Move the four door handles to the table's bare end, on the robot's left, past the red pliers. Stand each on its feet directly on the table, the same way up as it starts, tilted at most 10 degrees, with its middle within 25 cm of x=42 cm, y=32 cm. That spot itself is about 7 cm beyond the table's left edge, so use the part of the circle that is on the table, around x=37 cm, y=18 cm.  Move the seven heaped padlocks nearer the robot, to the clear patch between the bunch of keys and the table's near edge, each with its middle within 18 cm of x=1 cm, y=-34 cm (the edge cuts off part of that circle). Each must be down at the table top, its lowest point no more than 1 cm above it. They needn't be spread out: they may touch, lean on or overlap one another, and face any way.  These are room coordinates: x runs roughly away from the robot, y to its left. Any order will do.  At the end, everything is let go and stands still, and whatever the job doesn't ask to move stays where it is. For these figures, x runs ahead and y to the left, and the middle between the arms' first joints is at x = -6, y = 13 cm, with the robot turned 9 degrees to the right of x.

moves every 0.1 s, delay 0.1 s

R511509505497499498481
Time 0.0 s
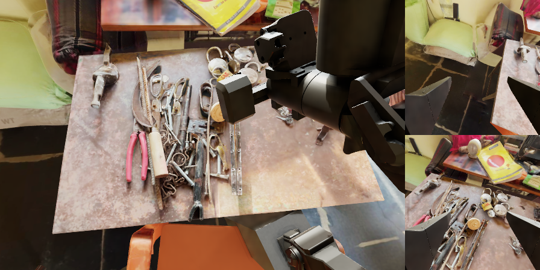C570 R519572309464562570589501545085 L378570247468564570591500541087

R522516509495498497481
R536528515491498495491
R543534518489498493509
R547536520489498493500
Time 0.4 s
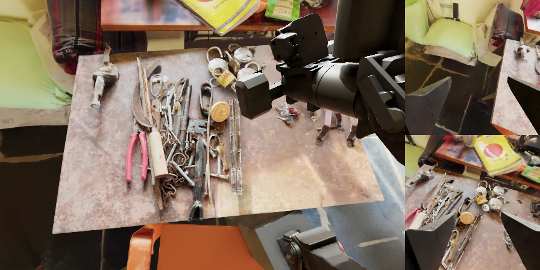C570 R534584315468573560589501546065 L378570247468564570591500541087

R547535520489497493500
R548536521488497493500
R548535520488497493500
R548536520489497493500
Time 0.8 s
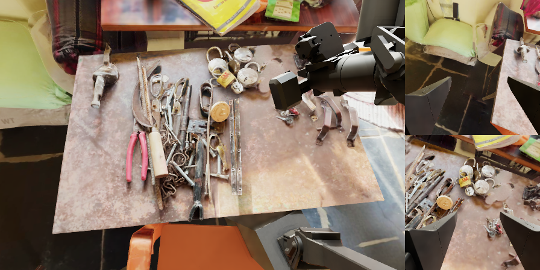C570 R551597322473584548588501548065 L378570247468564570591500541087

R547536520489497492500
R545533520489497493500
R542531518490498493500
R535525515492498494500
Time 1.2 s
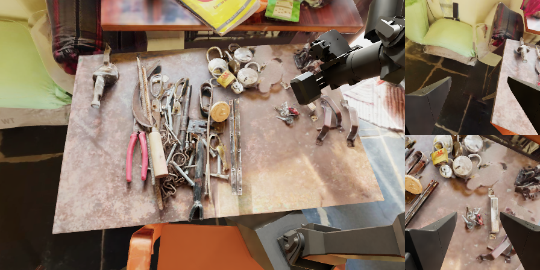C570 R570611329479592533586501552065 L378570247468564570591500541087

R529521513493498496500
R521514509496498497500
R515511507497499498500
R507505504
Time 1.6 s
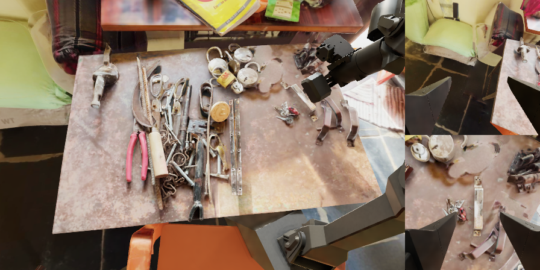C570 R579618333483595526585501553065 L378570247468564570591500541087

R502501502
hold
hold
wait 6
R500510501500500500471
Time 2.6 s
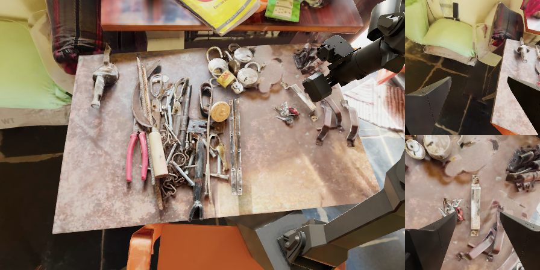C570 R579618333483595525585501553065 L378570247468564570591500541087

R499521501500501500471
R498527501499501500484
R499528500499501500505
R499526500
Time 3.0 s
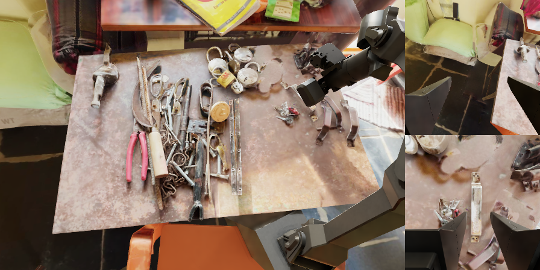C570 R579627334484596525585501553038 L378570247468564570591500541087

R499524500
R499519500
R500515500
R500508500500500500466
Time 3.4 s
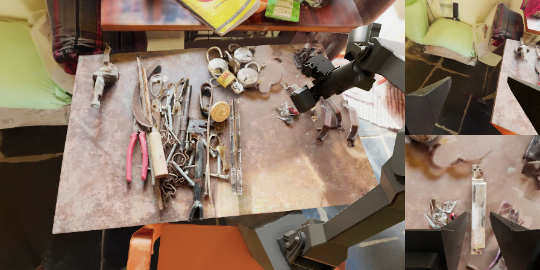C570 R579635334484596525585501553027 L378570247468564570591500541087

R499503500500500500466
R500501500499500500480
R500501500500500500485
R500500501500500500485
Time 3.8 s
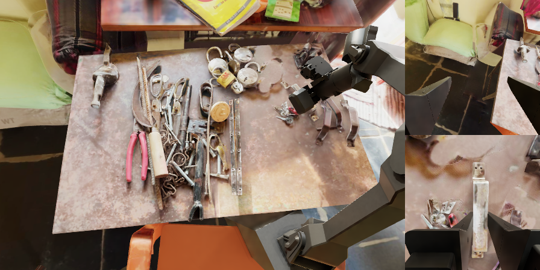C570 R579636334484596525585501553016 L378570247468564570591500541087

R500500500500500500485
R500485500
R499470499
R500463500
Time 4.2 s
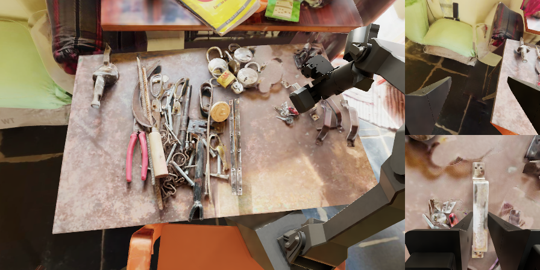C570 R579629333484596524585501553016 L378570247468564570591500541087

R500467500
R501481500
R500494500
hold
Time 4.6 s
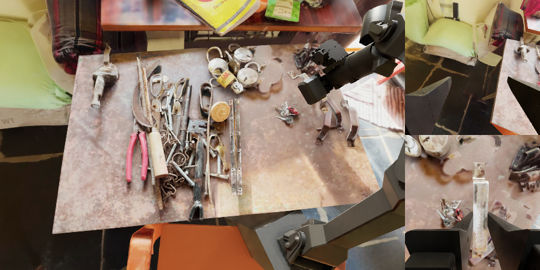C570 R579622334484596525585501553016 L378570247468564570591500541087

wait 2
R487495492500498500490
R473491484500496500490
R456487475500493500490
R448484470500491500490
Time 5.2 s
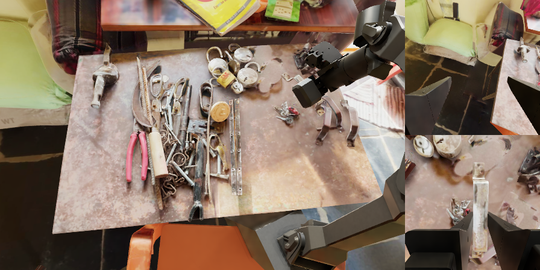C570 R569619328483596524582501557016 L378570247468564570591500541087

R443485468500489500490
R443487467500490501490
R442491466500490501490
R442492466500490500490
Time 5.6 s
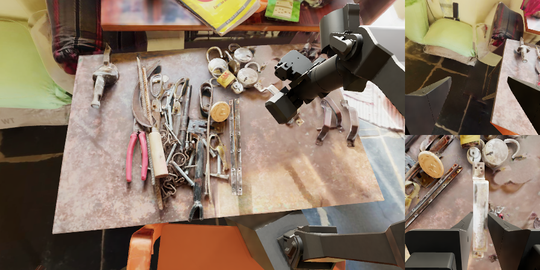C570 R546613315479595521573501568016 L378570247468564570591500541087

R442495466500489500490
R442497466500490500490
R441499466500490500490
R441499467500490500490
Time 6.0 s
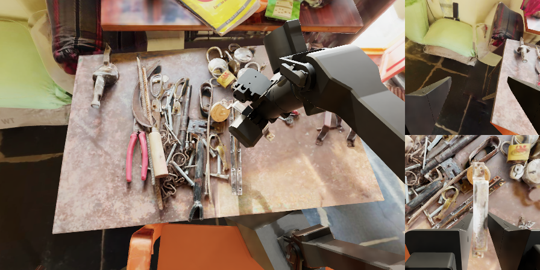C570 R522612302476595518562501578016 L378570247468564570591500541087

R442500467500490500490
R441500466500489500490
R441499466500489501490
R442499466500490500490
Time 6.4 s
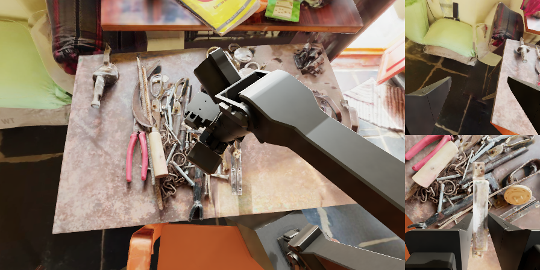C570 R496612287474596513548501587016 L378570247468564570591500541087

R442499467500490500490
R441500467500490501490
R441500466500490501490
R441500466500491500490
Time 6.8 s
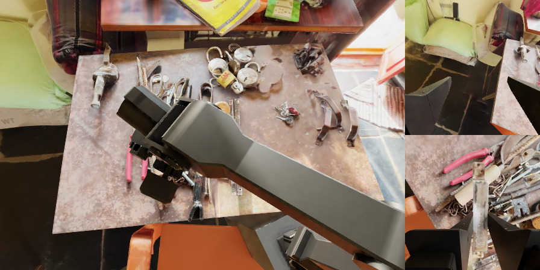C570 R476612275472595510538502593016 L378570247468564570591500541087

R441502467501490500490
R441503467501490501490
R442508467500490500490
R443510467500489500490
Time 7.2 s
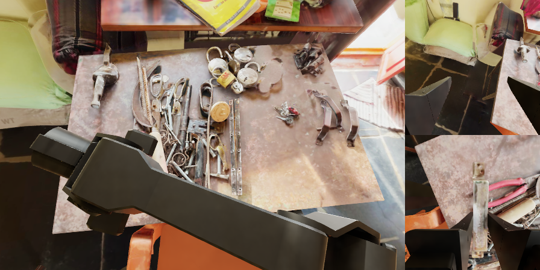C570 R452614262471595506525501597016 L378570247468564570591500541087

R445515468500489500490
R447519468500490500490
R460526477500493500490
R472532484500495500490
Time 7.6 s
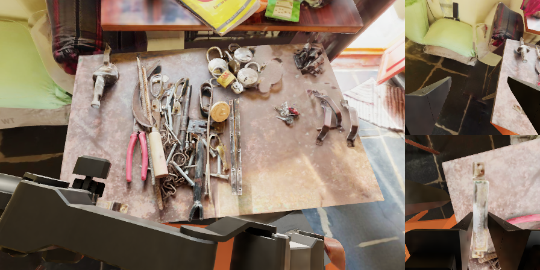C570 R432622250471596502511501599016 L378570247468564570591500541087

R486530493
R493526498
R498518500
R500514499
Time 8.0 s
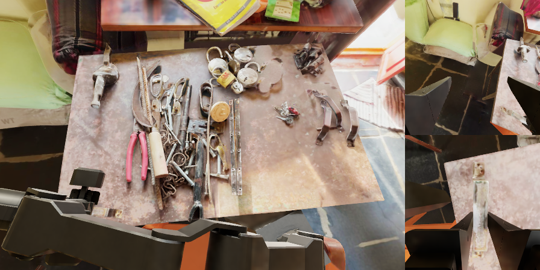C570 R429633248471596502510501599016 L378570247468564570591500541087

R500507500
R500503500
hold
hold
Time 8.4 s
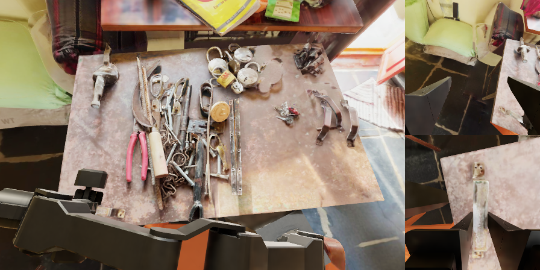C570 R429635248471596502510501599016 L378570247468564570591500541087

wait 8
R500500500500500500521
R499500500500500501521
R499499500500500501519
hold
hold
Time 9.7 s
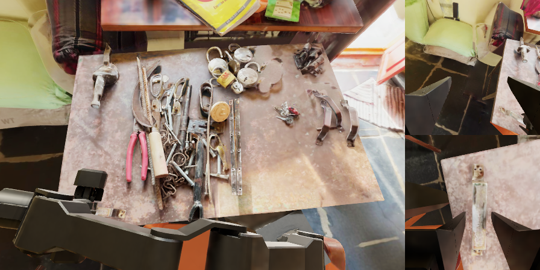C570 R429635248470595502510501600035 L378570247468564570591500541087

hold
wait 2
R501483500
R502467500
R520460510500504500500
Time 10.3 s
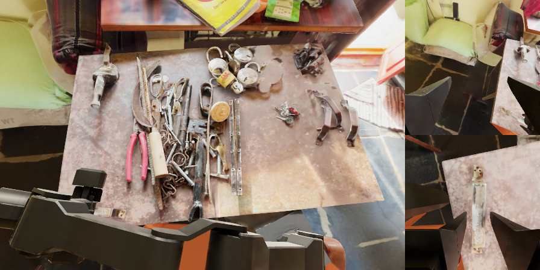C570 R429629248470596502510501600035 L378570247468564570591500541087

R540464520501507501500
R555479527501510501500
R560490530501511501500
R563495531501512501500
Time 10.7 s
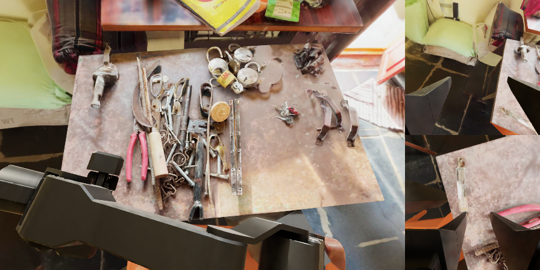C570 R448618258469595506521500598035 L378570247468564570591500541087

R563496531501512502500
R563496531502512502500
R563498531502512501500
R563499531501511501500
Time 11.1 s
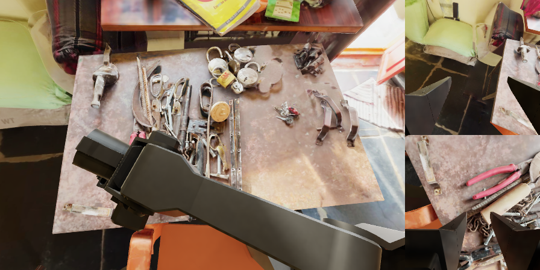C570 R476616272469594515540499592035 L378570247468564570591500541087

R563499531501511502500
R562500531501511502500
R562500530501511502500
R563500531501511501500
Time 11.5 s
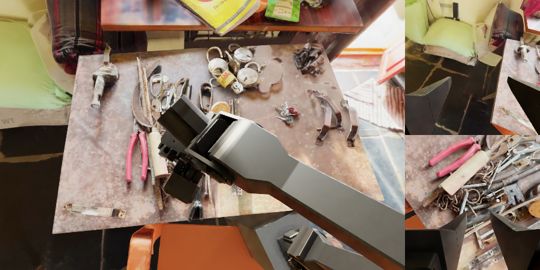C570 R498616283469593520552499586035 L378570247468564570591500541087

R563501530501511501500
R562500531502511502500
R563501531501511502500
R562501530501511501500
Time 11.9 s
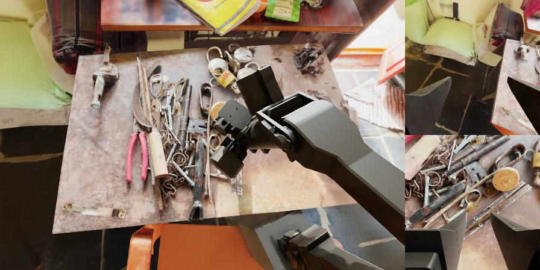C570 R527616297471592527566499575035 L378570247468564570591500541087

R562500530501512501500
R562500530501511502500
R563500531502511502500
R563501531502511502500
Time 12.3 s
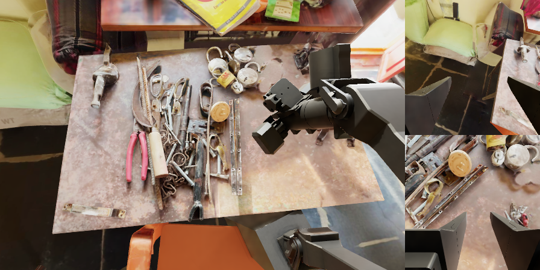C570 R549616307473591533576499565035 L378570247468564570591500541087

R562502531501511501500
R562504531501511501500
R562505531501511502500
R560508529501511502500
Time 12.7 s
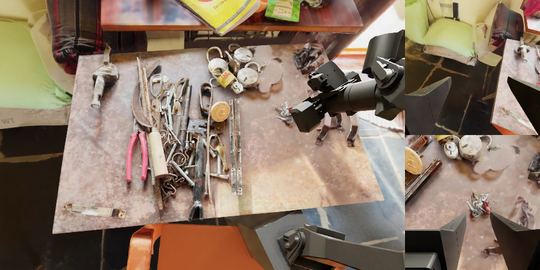C570 R576618321477589539586500551035 L378570247468564570591500541087

R557508529502510501500
R548509524501509501500
R540508520501507501500
R528506514501505501500
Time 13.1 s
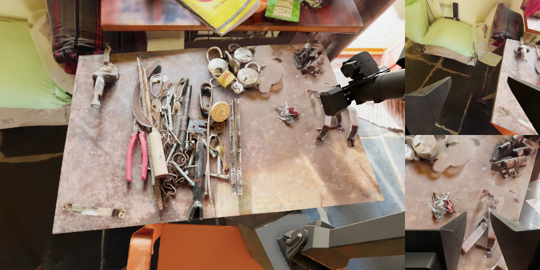C570 R593621329480589542591501541035 L378570247468564570591500541087

R521504510501504500500
R510502505
R503500502
hold
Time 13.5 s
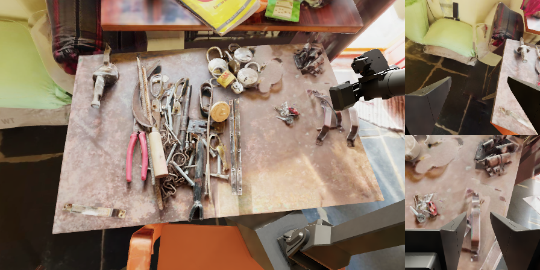C570 R598622332482588543592501538035 L378570247468564570591500541087

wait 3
R499512501499500501500
R498524501
R498528501
R498524500
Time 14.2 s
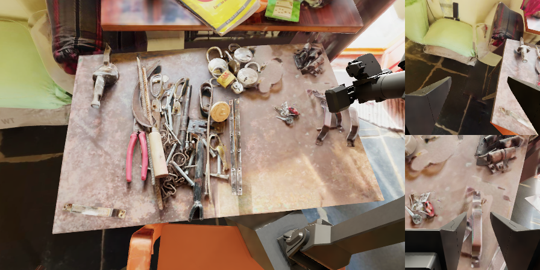C570 R598629332481588542592502538035 L378570247468564570591500541087

R498518500
R499514500
R500507501500500501465
R500503500500500500465
